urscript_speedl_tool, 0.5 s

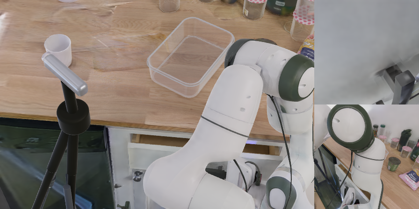R 141 1377 837, -81 23 55, -4 90 -43, 12. Camera 1235, 0 78 63, 100 0 0

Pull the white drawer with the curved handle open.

speedl(in_tool([0.001, -0.001, 0.001, 0.00, 0.00, 0.00]), a=5)
rq_move(255)
